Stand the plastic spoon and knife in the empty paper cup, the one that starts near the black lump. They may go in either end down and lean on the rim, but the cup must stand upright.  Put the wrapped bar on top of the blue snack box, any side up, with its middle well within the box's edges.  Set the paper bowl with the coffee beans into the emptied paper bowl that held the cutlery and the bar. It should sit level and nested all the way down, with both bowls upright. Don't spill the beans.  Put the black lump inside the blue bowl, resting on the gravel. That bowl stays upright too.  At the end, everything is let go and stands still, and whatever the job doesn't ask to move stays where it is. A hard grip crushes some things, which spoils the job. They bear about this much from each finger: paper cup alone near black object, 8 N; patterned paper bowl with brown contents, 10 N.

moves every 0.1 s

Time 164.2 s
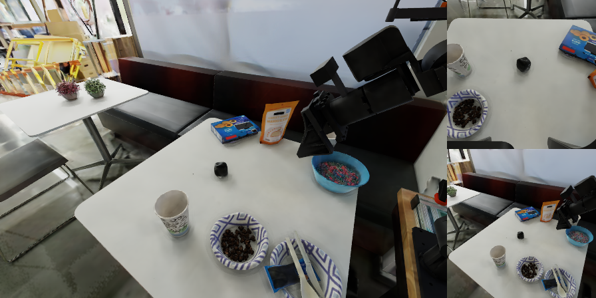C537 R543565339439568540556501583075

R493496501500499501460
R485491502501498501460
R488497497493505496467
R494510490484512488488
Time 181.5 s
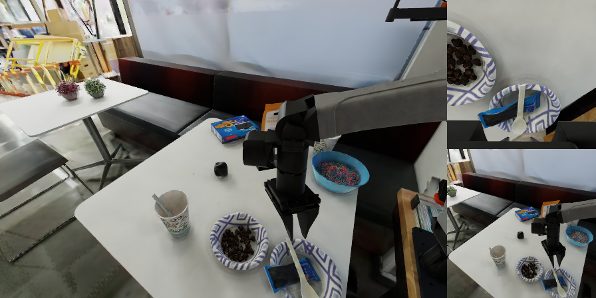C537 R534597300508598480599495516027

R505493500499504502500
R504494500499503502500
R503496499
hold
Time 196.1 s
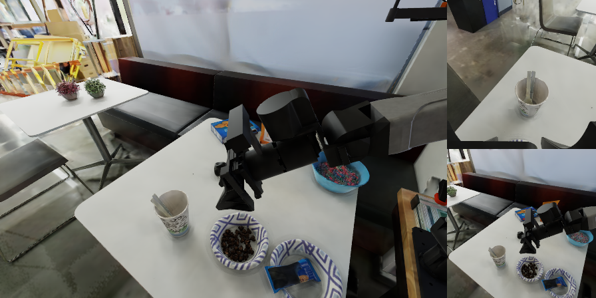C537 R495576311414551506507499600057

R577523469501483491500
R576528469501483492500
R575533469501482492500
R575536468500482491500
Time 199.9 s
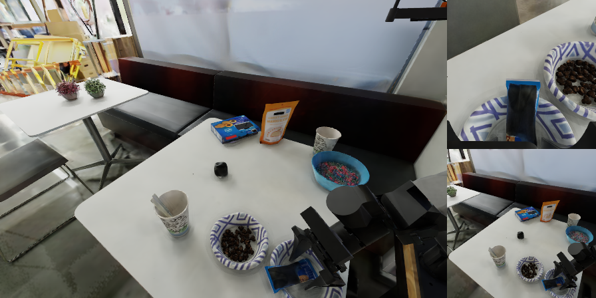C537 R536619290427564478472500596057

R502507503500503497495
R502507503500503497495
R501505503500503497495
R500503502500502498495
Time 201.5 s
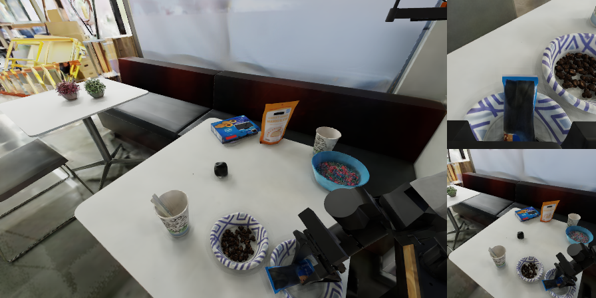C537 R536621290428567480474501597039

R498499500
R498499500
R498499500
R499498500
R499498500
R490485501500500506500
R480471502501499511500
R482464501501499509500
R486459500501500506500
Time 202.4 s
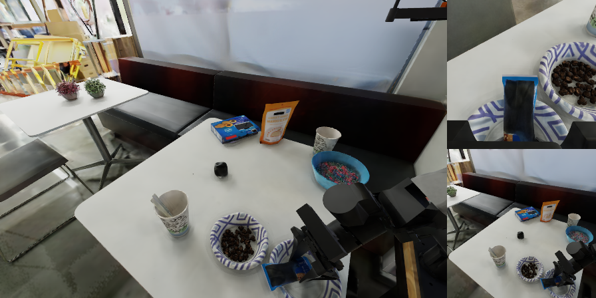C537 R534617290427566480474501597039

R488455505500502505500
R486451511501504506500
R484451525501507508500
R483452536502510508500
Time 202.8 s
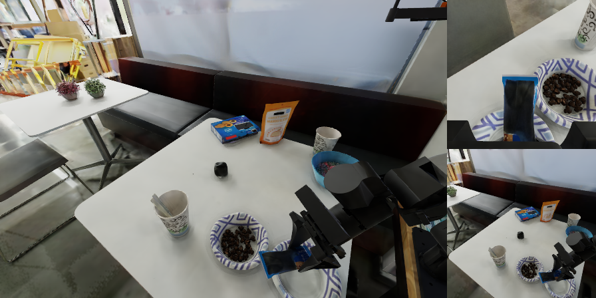C537 R531605294426566483478500598039

R483463553502514507500
R483471561502515505500
R483476571502517505500
R484479574502517505500
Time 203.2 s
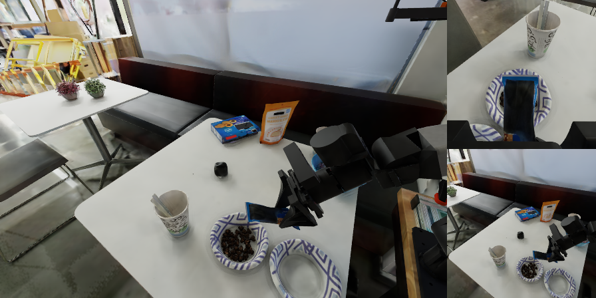C537 R526597311422563498496499600039

R484478576503517506500
R483476576503517507500
R482475577504518508500
R483475579504519508500
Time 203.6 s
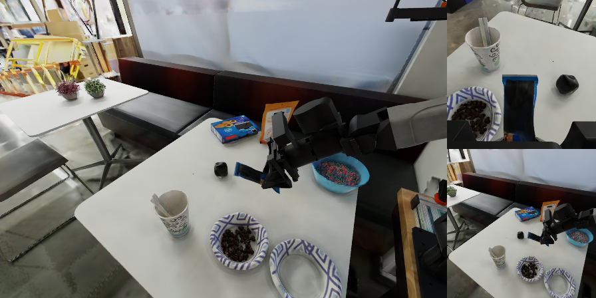C537 R520591339421558518520497598039

R484478580503520507500
R485481582503521507500
R485485583503522507500
R486487583503523507500
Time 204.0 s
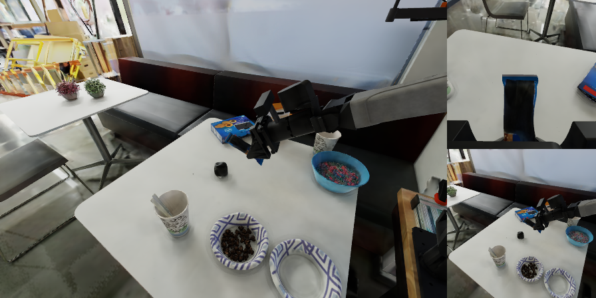C537 R514587365424553537541496591039

R487490584503524507500
R488490586503524507500
R488490587503524507500
R489490587503525508500
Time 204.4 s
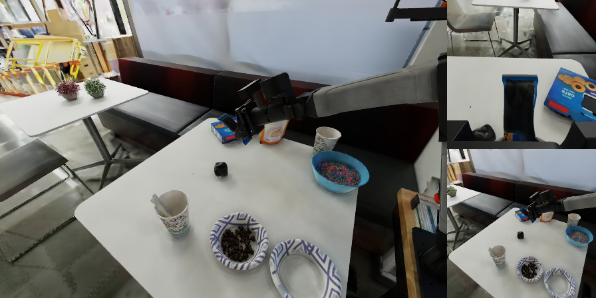C537 R508586389430548553559496581039

R491493582503524507500
R493497577502524506500
R495501566501521505500
R497502557500519504500
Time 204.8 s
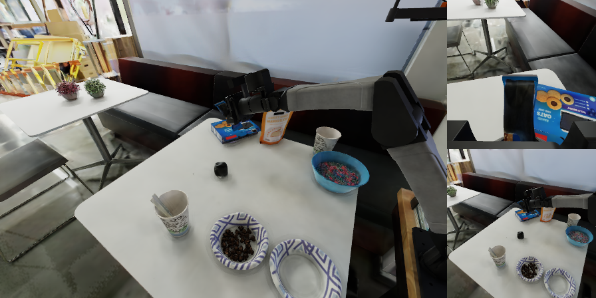C537 R502586415443544570577498564039

R502502542500515503500
R505499533501512503500
R507498521501508502500
R507497515501505502500
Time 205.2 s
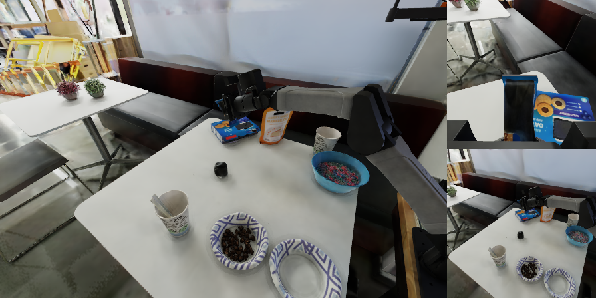C537 R501587422450543575583499556039

R507498511501503501500
R507500510
R507502509
R507503509
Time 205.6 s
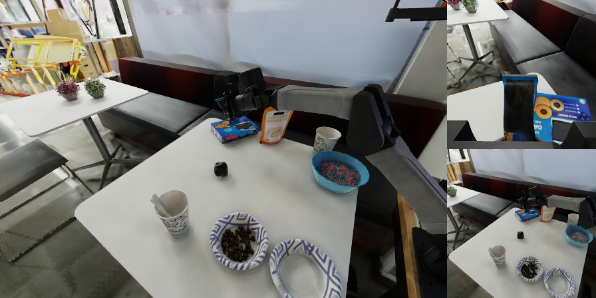C537 R501586423451542576584500554039

R506502507
R504500505
R501499502
R498498499
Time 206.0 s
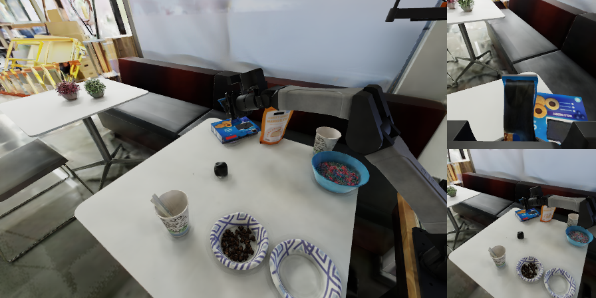C537 R503587425452543577585500553039

R498498499
R498498499
R499498500
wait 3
R503512499498500498500
R506524499496501496500
R507528511501502497500
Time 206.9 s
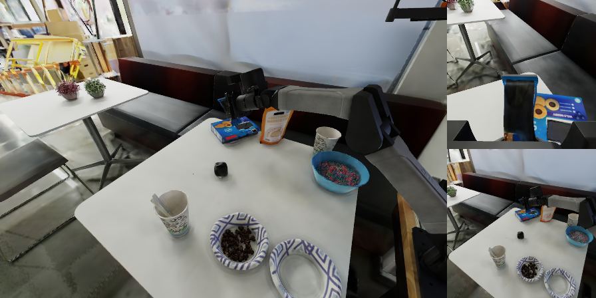C537 R503587426452541577585500553039

R508532523506504498500
R514539535510506498500
R521547540510507495500
R522554538508507493500
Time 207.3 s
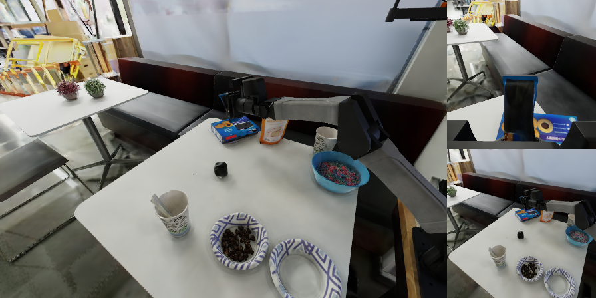C537 R504591438454525585588498548039

R520554533506506492500
R512541524505504494500
R505524518505503496500
R500509513505501498500
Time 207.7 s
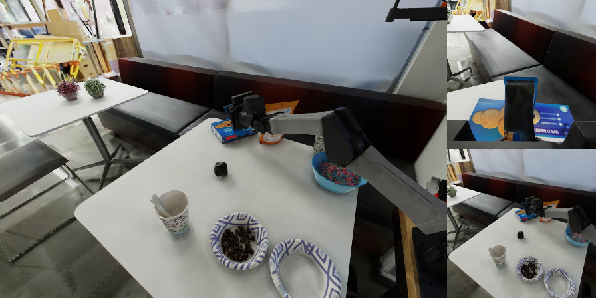C537 R508606446459524588590492544039

R500508509503501498500
R501512505
R501514503
R502513502500500497500
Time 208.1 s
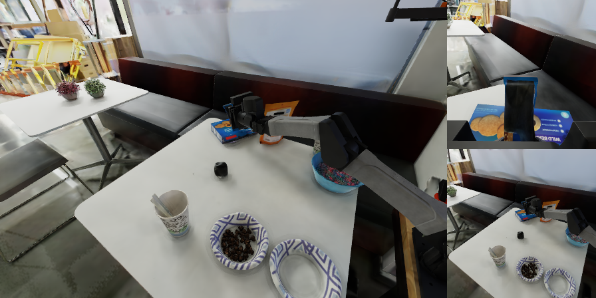C537 R507606448459521589590492543039

R502513501499500497500
R502513500499500496500
R502513500499500497500
R502513499499500496500
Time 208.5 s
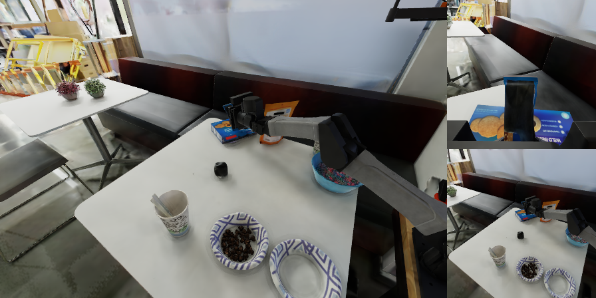C537 R507606448459520589590492543039

R502513499498500496500
R502513499498500497500
R503512499498500497500
R502512499499500497500
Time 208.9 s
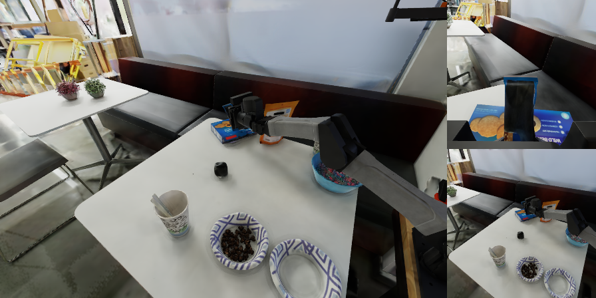C537 R507606448459520589590491543039

R502511499
R502511499
R502511499
R501511498
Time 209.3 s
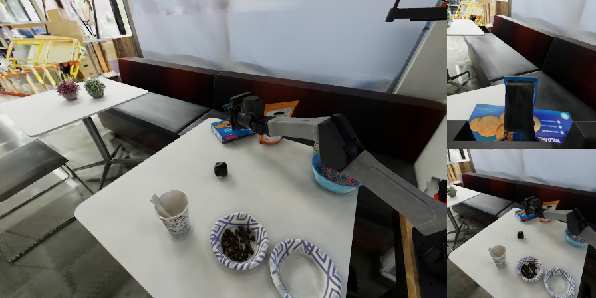C537 R507606448459520589589490544039

R501510498
R502510499
R502510499
R502510499
R502509498
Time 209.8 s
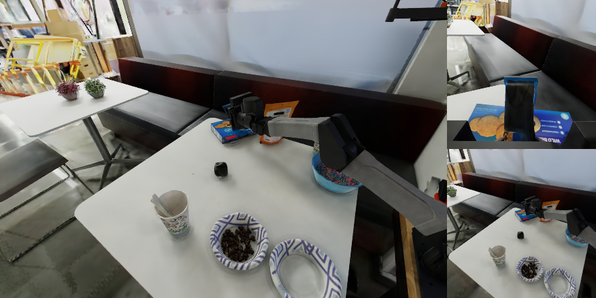C537 R507606448459520589589490544039

R501509498
R501508498
R501507498
R501506499
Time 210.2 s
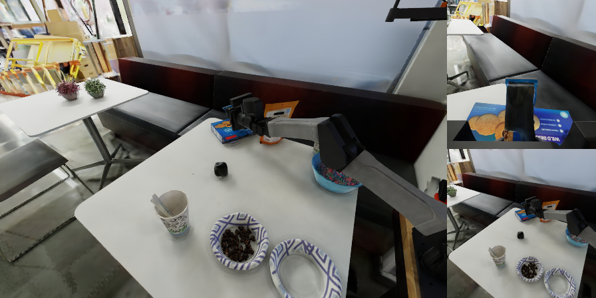C537 R507607448460520589590490543039

R500505499
R499503499
R499501499
hold
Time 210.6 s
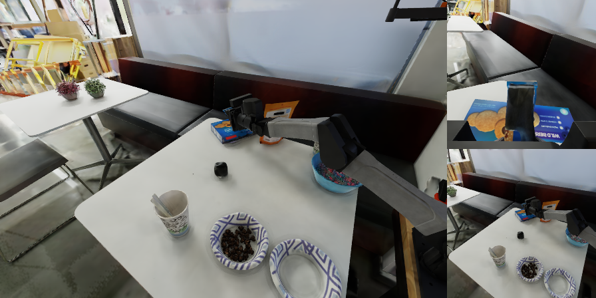C537 R508608448460522589590489543039

hold
hold
hold
R499499500500500501517
R499499500500500501517
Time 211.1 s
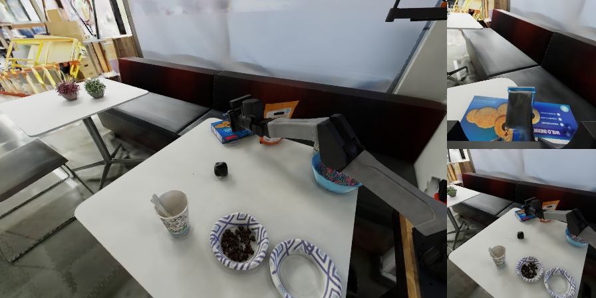C537 R508610447461524589590488543053

R498495501501500502508
R498489502
R498489502
R498489502
R498489502
R498489502
R498489502
R498490502
R498490502
R499490502
R498490501
R499491501
R499491501
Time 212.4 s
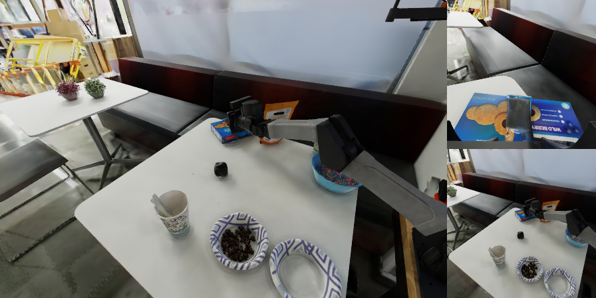C537 R508611447460524589590489543056

R499491502
R499492501
R499492501
R499492501
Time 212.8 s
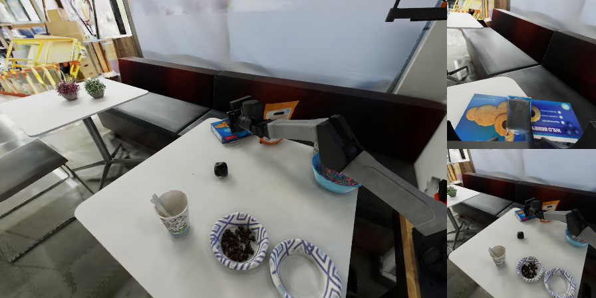C537 R508611448460523589590489543056

R500493501
R500493501
R500495500
R500495500
R500495500
R500496500
R500496500
R500496500
R500496500
R500496500
R500496500
R500496500
R500497500
R500497500
R500497500
R500497500
R500497500
R499484501502500501500
R498471502503500502500
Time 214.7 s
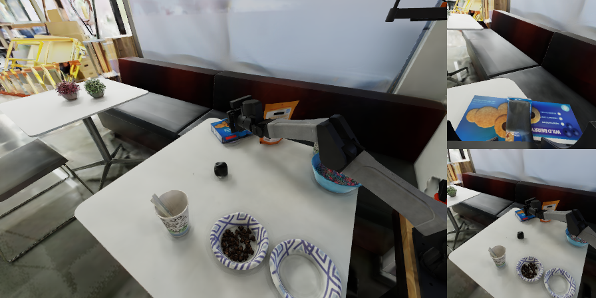C537 R508610448460523589590489543056

R499460502504500503500
R499450502504500503500
R495448495503499502500
R491449488503499502500
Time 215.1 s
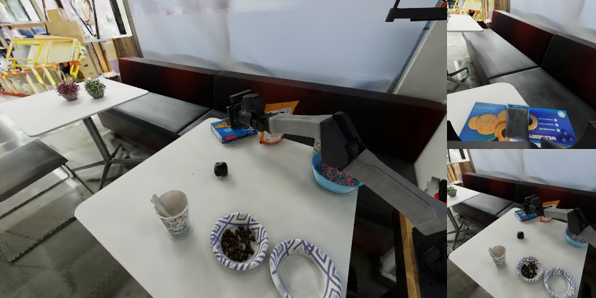C537 R508603447460523589590489543056

R490451477501498501500
R488459464498497499500
R485472446494494496500
R484483434491492494500
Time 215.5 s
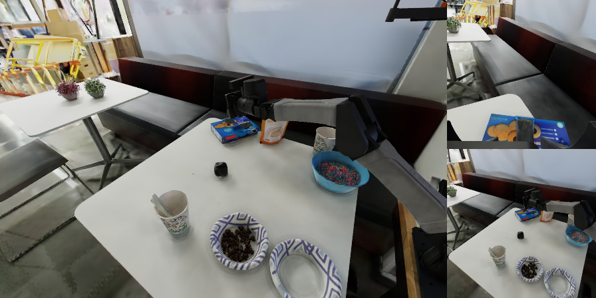C537 R506588440457522588588490546056

R486494424486489491518
R488498420484487489518
R489501418482484489508
R489502417481483490500
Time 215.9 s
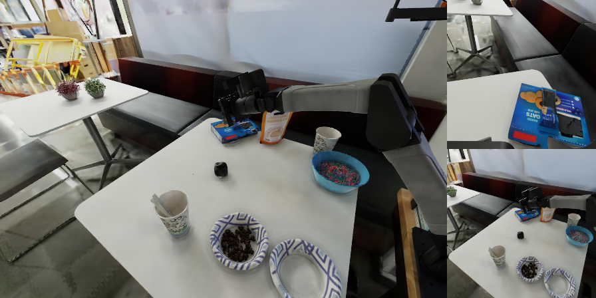C537 R503585412451546574579488560074

R489507415480481490500
R489512413480481489500
R489522421480482490500
R488529430481484490500
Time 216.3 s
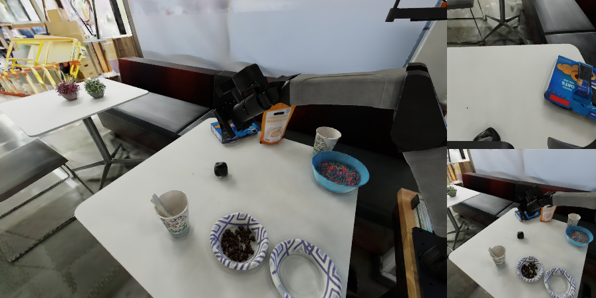C537 R501586389447564556568492573074

R491535448484488492500
R493535461487491493500
R494533476491494495500
R496535483492496495500
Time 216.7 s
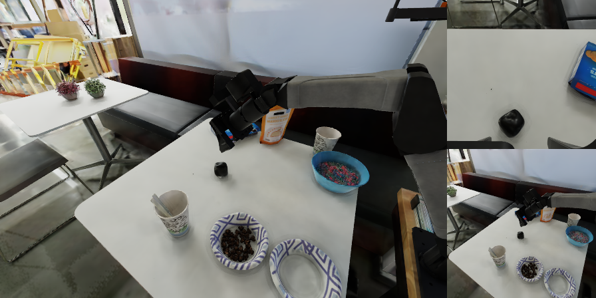C537 R498590376445572542559498580074

R497533488494497495500
R499533490494498494500
R499533490495498494500
R499533490495498494500
R499532491495498494500
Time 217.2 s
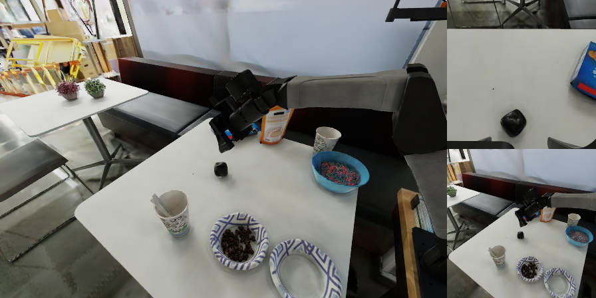C537 R498590376444572541559499581074

R499533491495498494500
R500529492495498495500
R502519494496499496500
R502507497
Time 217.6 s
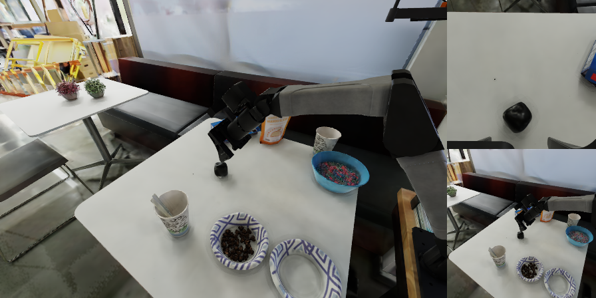C537 R498598374448577537558500582074

hold
R499498500
R499498501
R499498500
R499498501
R499498501
R499498501
R499498501
R499498501
R499498501
R498503497500499500500
R497508493499498499500
R491511499502513501500
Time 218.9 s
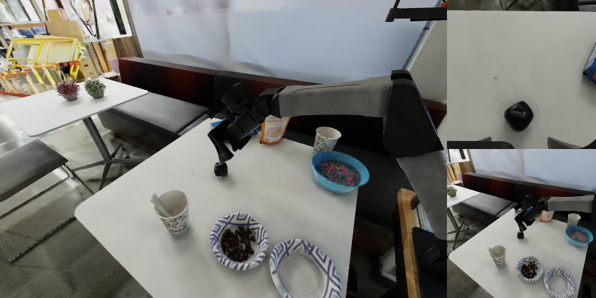C537 R497599373448577537558501582074

R484515507504528504500
R484525511505541504500
R487532514504549503500
R492530518506547504500
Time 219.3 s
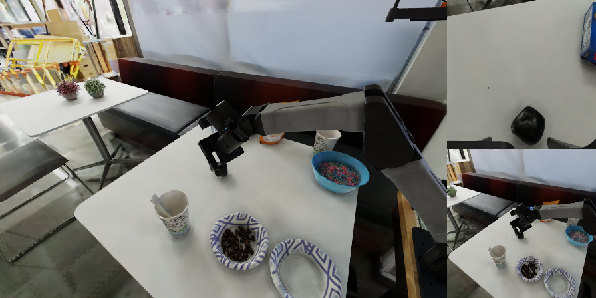C537 R490610371462576553581499559074

R496526521507543504500
R502519522507532503500
R503515523506523504500
R503508519505514503500
